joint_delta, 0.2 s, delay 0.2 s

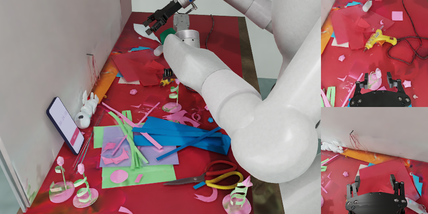R joints -6 13 23 -116 -15 54 53, 459 -313 178, 76 25 -59, 29 -96 -3, 71. L joints -40 32 71 -106 -35 44 -19, 334 -84 116, 14 -70 -70, -98 -19 0, 44. Camera 273 820 661, 10 -80 -59, -99 -13 0

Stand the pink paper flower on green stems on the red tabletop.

L504468515535512491509465
